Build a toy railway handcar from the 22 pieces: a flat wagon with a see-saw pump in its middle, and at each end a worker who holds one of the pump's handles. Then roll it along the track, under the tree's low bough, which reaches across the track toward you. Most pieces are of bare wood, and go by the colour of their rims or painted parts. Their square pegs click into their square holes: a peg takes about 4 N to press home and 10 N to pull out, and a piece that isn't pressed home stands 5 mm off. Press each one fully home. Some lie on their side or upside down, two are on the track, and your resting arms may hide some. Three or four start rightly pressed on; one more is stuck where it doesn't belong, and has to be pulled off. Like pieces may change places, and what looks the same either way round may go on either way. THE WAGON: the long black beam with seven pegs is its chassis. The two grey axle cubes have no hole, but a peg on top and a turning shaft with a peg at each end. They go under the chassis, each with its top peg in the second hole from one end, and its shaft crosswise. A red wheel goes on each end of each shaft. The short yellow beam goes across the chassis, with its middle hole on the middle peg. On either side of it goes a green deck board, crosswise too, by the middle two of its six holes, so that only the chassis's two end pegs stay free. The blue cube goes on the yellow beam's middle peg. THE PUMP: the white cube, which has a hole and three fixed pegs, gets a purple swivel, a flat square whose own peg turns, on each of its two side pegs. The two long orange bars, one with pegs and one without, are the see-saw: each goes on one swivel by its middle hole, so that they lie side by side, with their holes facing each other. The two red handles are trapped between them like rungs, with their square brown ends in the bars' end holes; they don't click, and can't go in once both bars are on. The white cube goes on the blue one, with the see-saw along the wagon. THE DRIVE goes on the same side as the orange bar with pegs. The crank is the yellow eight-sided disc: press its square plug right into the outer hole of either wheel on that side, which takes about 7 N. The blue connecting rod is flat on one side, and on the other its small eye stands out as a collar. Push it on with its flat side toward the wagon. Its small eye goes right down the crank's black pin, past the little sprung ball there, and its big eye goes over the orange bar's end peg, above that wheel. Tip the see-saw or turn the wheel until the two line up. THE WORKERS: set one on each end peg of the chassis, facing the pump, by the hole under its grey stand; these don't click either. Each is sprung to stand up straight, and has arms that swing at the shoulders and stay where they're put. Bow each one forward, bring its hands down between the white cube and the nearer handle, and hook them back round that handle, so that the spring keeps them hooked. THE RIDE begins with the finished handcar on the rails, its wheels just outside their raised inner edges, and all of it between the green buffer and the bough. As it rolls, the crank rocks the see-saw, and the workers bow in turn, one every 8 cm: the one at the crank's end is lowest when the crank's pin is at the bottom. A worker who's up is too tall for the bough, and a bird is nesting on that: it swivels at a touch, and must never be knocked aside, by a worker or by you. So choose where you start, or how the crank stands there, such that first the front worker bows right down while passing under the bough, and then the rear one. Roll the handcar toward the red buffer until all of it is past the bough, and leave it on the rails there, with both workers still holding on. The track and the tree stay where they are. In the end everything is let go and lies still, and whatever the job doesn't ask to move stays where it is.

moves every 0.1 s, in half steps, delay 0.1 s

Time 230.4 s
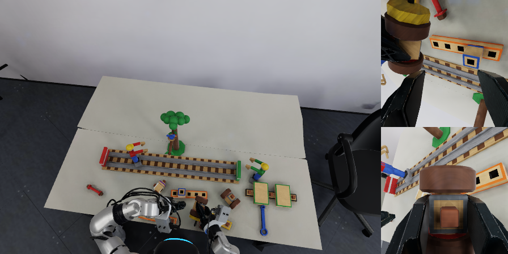C560 R515739301464544583573568495031e552739228 L491734303549584523413547513052e428712280

R567504463498486462490 L493512515467466491500
R571504469496484462490 L493514515467466491500
R572500473496484460490 L495512515467468489500
R578504480492484461490 L495512515467468489500
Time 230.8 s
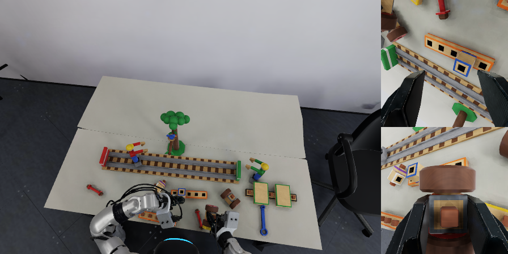C560 R525741293466555576587550502031e563726222 L489737305549585516415552486052e428712280

R587508486490488461490e534410483 L495510515469468489500e498496500
R592510493488488461490e529414493 L496510517469468489500e498496500
R594508499488490461490 L494514517469468491500
R599506510488490461490 L496514517469468489500
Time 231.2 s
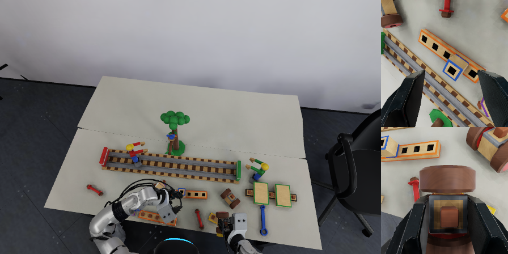C560 R537744290471569567594532509031e568712220 L488739308552585510424551461052e427713280

R604512512484492459490 L496514517469468489500
R604518518482494460490 L498512516469468489500
R603522524480496462490 L498510516471470489500
R579514523487500471490 L499504512479478492500
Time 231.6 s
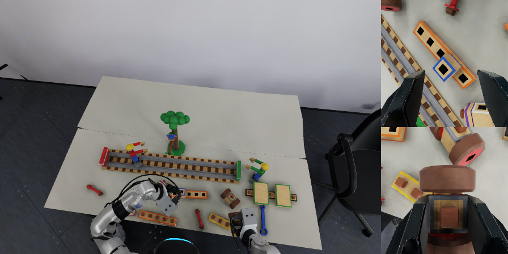C560 R551747291481581556598513514031e571704225 L487742310555583504436545438052e428714279

R568530521486502475490 L499504512481480492500
R563542526486502475490 L499504512479478492500
R561540528490502475490 L499504512481480494500
R546524516494504484490 L499506514479478492500
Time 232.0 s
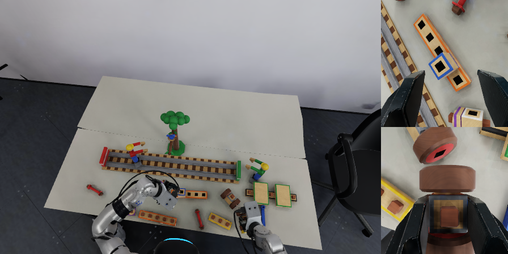C560 R558753295490588547599502517031e573699233 L486743312558581501446539425052e429715280

R529510507499506492490 L499510514475474490500
R521494512503504494490 L500512516471470489500
R519488514505504493490 L500512518469468489500
R519488514505504493490 L500512518469468489500
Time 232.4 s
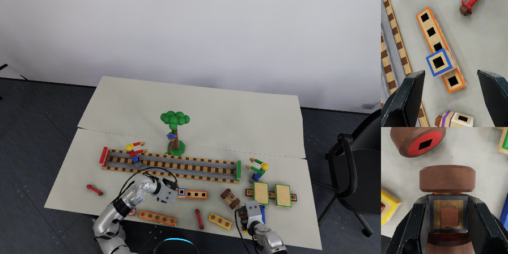C560 R560756294491589544599502516031e573697235 L486746313562579498459530414052e430717280

R518486516507502493490 L502512518469468489500
R518486516507502493490 L504514518471468489500
R518486516507502493490 L508516515471468489500
R518486516507502493490 L505510512481480494500
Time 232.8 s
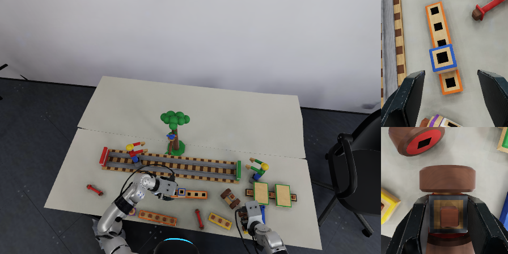C560 R560757293491589544599502516031e573698235 L487749316568574496481512403052e432719281

R518486516507504493490e502510500 L509508507487486495500
R520486516507504493490e502510498 L511508505492490497500
R520486516505504491490 L515508505491490495500
R521486514505502491490 L513510505489490495500
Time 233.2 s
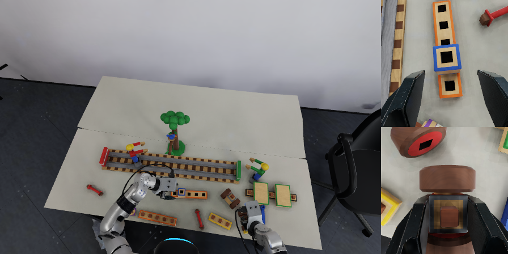C560 R560756294491589545599503515031e573699235 L487751317569572496488506401052e433721281

R519486514505502493490 L514510503489490495500
R519488512505504493490 L514508503492490497500
R520486516507504493490 L510504501496494498500
R520486516507504493490 L506500501
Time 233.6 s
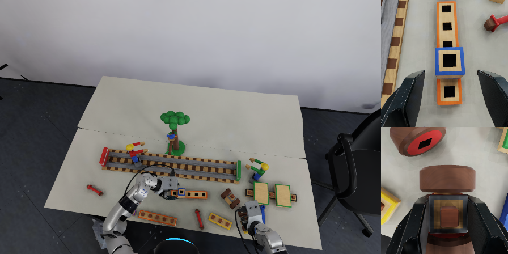C560 R560756294491589544599502516031e573699235 L489753318571571496495499400052e435722281

R520486516505504493490 L504498502
R520486516505504493490 L504496500
R519488514505504493490 L506496499
R519488512505504493490 L506494499
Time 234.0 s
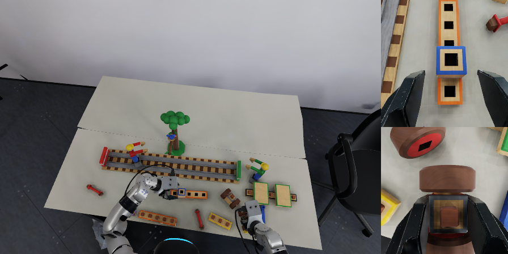C560 R560756294491589544599502516031e573699235 L489754318571571496496499400052e435722281

R519488514505504491490 L506494499
R517486514507504493490 L506494499
R518486516507504493490 L506494499
R517486514507504493490 L506494499
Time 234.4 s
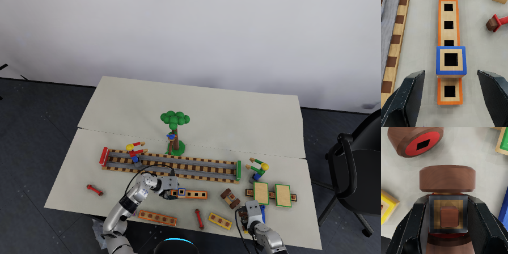C560 R560756294492589544599502516031e573699235 L489754318571571496496499400052e435722281

R518486516507502493490 L506494499
R518486516507502493490 L504494500
R518486516505504493490 L502496500
R518486516505504493490
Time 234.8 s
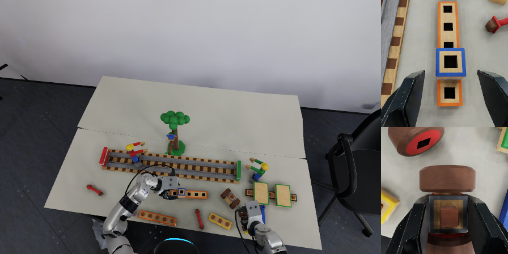C560 R560756294492589544599502516031e573699235 L490753318571570496495499400052e435722281

R517486514505504493490
R517488514505504493490
R517486514505504493490
R517486514506504495490
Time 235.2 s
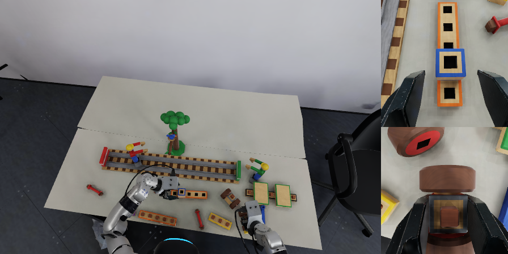C560 R560756294492589544599501516031e573699235 L490753318571570496495499400052e435722281

R517486514506504495490
R519486514505504493490
R518486516507502493490
R518486516507502493490
R518486516507502493490
R517486514506504495490
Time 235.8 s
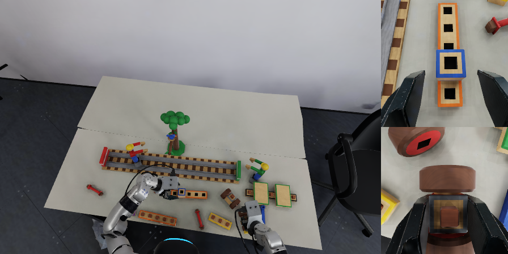C560 R560756294492589544599501516031e573699235 L490753318571570496495500400052e435722281

R519486514505504493490
R515488513506504495490
R513490511504502496490
R513490511504502496490
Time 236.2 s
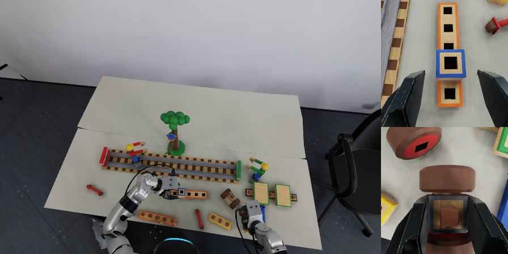C560 R560756294492589545599501515031e573699235 L490753318571570496495500400052e435722281

R513490509504502496490
R511492507
R511492509504502496490
R511490511504502496490
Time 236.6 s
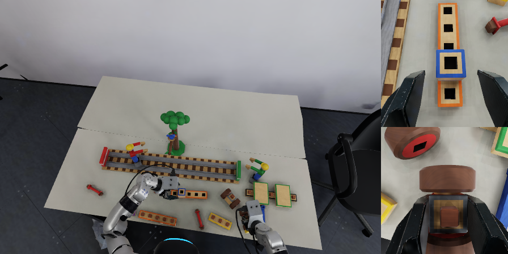C560 R561756294492589545599501515031e573699235 L490753318571570496495500400052e435722281

R511492509504502496490
R511492507
R511492509
R511492509504502496490
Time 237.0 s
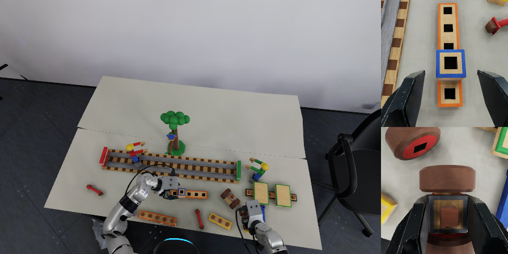C560 R561756294492589545599501515031e573699235 L490753318571570496495500400052e435722281

R511492509504502496490
R511492509
R511492509
R511492509
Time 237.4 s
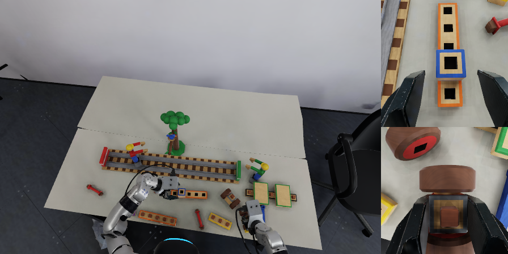C560 R561756295492589545599501515031e573698235 L490753318571570496495500400052e435722281

R511492509504502496490
R511492509504502496490
R509492507
R509492507
R511500509504502500490
R513510509
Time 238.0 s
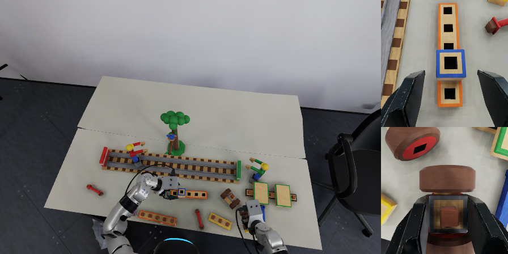C560 R561756295493589545599500515031e573699235 L490753318571570496495500400052e435722281

R513514509
R510514503
R508510503
R506506503
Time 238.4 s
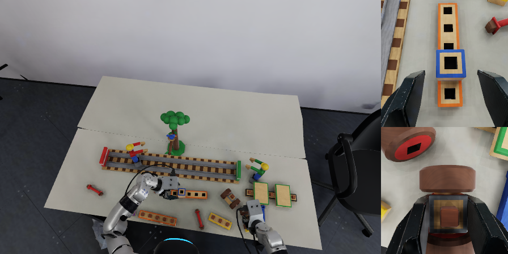C560 R562758295492589546599501515031e573700236 L490753318571570496495500400052e435722281

R507502505
R506502503
R508500503
R508500501
